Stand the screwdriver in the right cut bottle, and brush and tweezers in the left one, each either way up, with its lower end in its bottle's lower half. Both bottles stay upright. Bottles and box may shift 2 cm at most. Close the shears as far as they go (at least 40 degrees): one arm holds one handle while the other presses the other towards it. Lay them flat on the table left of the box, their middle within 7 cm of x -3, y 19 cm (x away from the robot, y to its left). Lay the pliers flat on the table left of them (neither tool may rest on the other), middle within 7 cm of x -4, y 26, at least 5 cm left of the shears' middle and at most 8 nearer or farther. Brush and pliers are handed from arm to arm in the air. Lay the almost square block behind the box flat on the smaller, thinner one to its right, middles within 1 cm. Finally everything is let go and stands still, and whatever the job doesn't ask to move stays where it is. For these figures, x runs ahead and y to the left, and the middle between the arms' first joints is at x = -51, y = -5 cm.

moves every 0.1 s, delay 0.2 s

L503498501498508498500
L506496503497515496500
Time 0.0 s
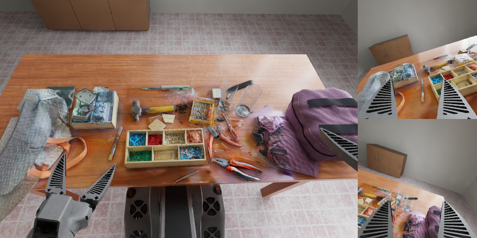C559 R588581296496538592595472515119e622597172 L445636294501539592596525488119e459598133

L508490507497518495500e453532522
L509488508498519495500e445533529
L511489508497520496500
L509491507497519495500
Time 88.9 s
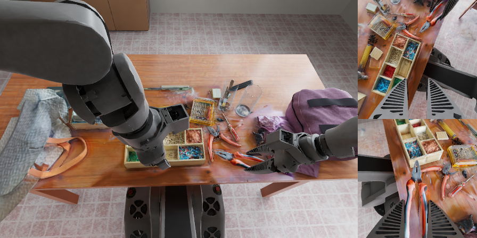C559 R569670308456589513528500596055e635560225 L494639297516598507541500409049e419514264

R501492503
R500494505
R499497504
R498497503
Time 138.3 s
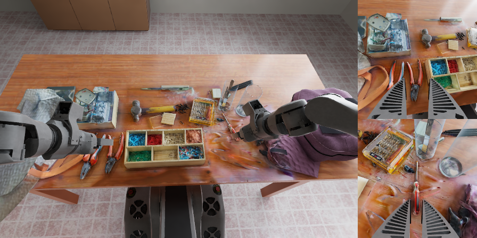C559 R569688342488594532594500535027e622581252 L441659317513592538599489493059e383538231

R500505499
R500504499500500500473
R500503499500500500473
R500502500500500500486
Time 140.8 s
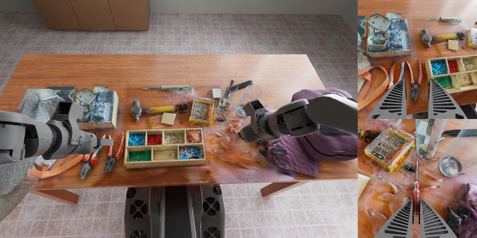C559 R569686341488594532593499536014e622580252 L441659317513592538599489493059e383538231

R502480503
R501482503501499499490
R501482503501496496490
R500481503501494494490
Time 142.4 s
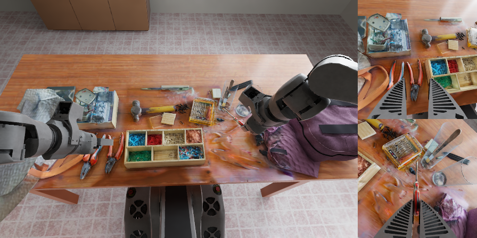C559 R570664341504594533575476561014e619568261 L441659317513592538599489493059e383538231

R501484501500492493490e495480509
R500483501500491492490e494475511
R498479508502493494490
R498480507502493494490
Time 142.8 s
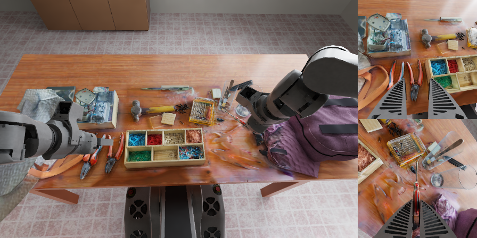C559 R571660340510594533566469569014e617563264 L441659317513592538599489493059e383538231

R501483502501492492490
R501482501501491492490e493475507
R501485502501493494490e495473505
R496478509503493495490
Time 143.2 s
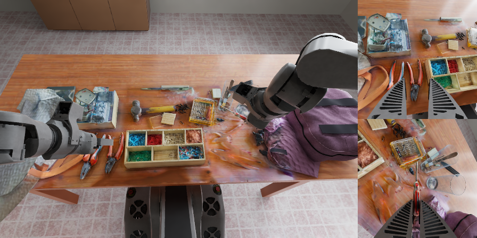C559 R571655339515593534555463575014e614557267 L441659317513592538599489493059e383538231

R497478508502492493490
R500481502500491492490e491475506
R501486501501493493490e493474504
R497480506503493494490
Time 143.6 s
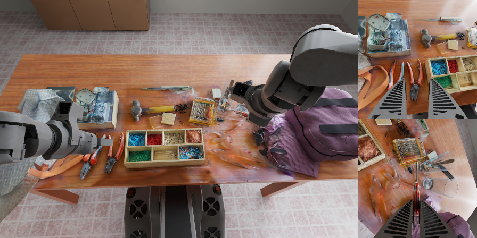C559 R571650340520591537543459580014e611549269 L441659317513592538599489493059e383538231

R497480505502492494490
R501481502501491492490
R501485501500493494490e490472502
R500491501500497497490e493475500
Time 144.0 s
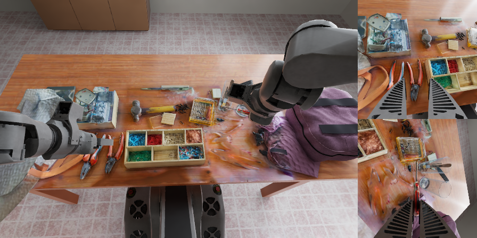C559 R570643341523588541531453583014e609542270 L441659317513592538599489493059e383538231

R496488508503499499490
R497494505
R499497502
R500498502
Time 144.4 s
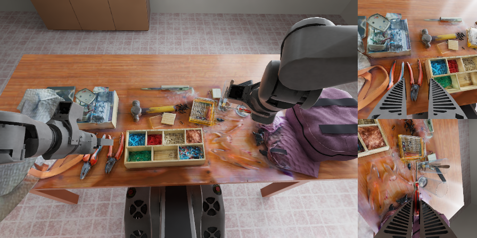C559 R571642341525587542527452583014e607537271 L441659317513592538599489493059e383538231

R500498502
R500498501
hold
hold
R500500501e501500499
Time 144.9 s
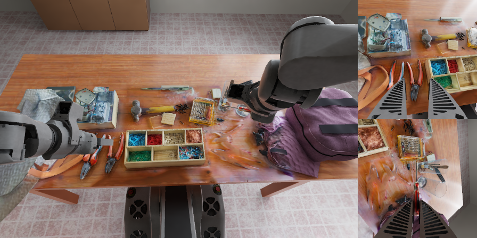C559 R570641342525587542527452583014e607536271 L441659317513592538599489493059e383538231

R501499504500499500490e501500499
R502498508502498500490e502499498
R502497512503498499490e502499498
R502496516504497499490e501498499
R502495520504496499490e502498498
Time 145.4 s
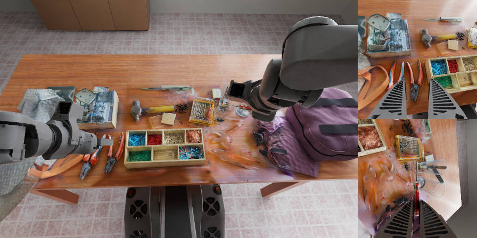C559 R571640344524586545525450583014e607536270 L441659317513592538599489493059e383538231

R502493522505495499490e502497497
R503491525506494498490e502497497
R502490526506493498490e502497497
R500489528506493497490e502497497
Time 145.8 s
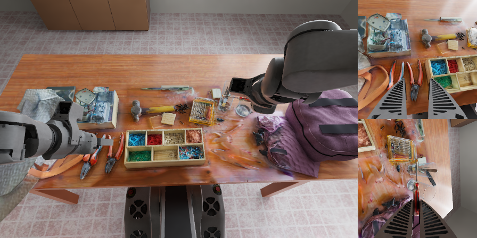C559 R572638354523582553518443580014e608535270 L441659317513592538599489493059e383538231

R500487528506492497490e502497497
R499486528506490496490e503496496
R498485527506489495490e504495495
R496485525505488495490e503495495
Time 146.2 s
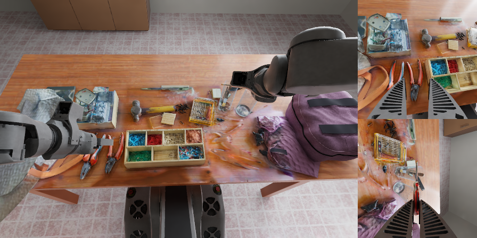C559 R572633366520576563506435576014e609534268 L441659317513592538599489493059e383538231

R495485523505487494490e504495495
R495484522504487492490e503496495
R494486519503486491490e503496496
R495487515503486490490e504495494
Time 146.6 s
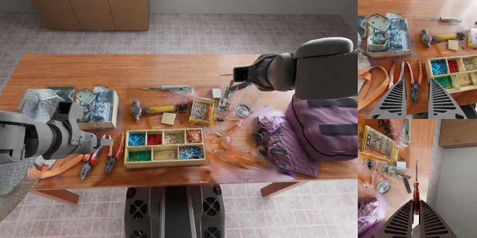C559 R570627376514569571486430570014e611532266 L441659317513592538599489493059e383538231

R495488512503486489490e504495494
R495489510502486488490e504495494
R497491507501486487490e504495493
R499492505500486486490e504494493
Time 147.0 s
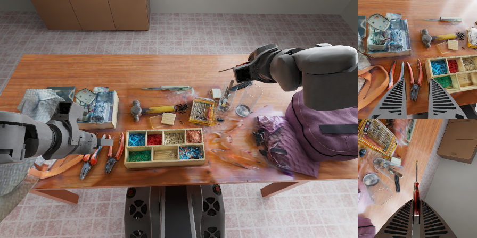C559 R569622381510564576461432562014e612531264 L441659317513592538599489493059e383538231

R501493503500486485490e504494493
R503493501500487484490e504495493
R505494499500488484490e504496494
R507495499500489484490e504496494
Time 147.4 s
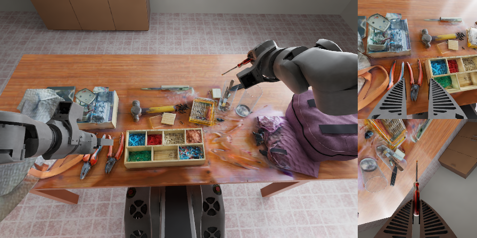C559 R569619383508561579435443551014e614529262 L441659317513592538599489493059e383538231

R509495498500490483490e503496494
R511495498500491483490e503496495
R512495497500492483490e503496495
R513494497500492484490e503496495
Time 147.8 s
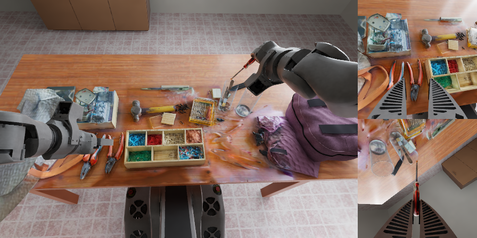C559 R573618382511558581417461539014e616527259 L441659317513592538599489493059e383538231

R513493498501493485490e503496494
R513492499501494485490e502497496
R512493498501495486490e502497496
R511493498501496488490e502498496
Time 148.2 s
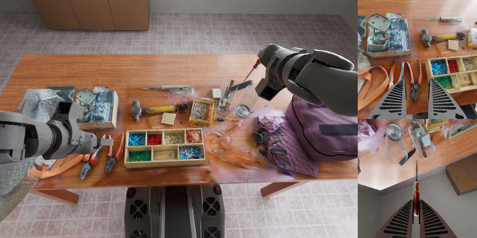C559 R579615381515554583406481529014e617526257 L441659317513592538599489493059e383538231

R510493499501496490490e502498497
R509493500501497491490e501498497
R507494500501498493490e501499498
R505496499501499495490e500499499
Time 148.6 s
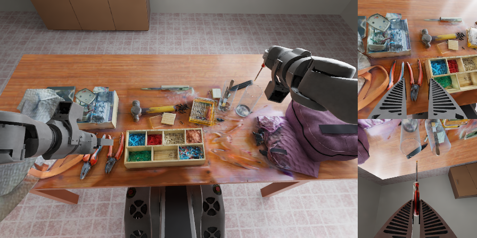C559 R583613381518549585403495524014e618525256 L441659317513592538599489493059e383538231

R503498499501499497490e500499499
R501498500e500500500
R500497501
R499498501
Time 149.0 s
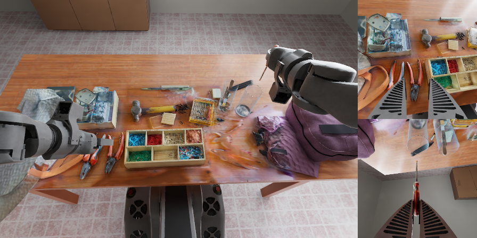C559 R585612381519548586403500522014e618525255 L441659317513592538599489493059e383538231

R499499501
R499499501
hold
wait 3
R499506500
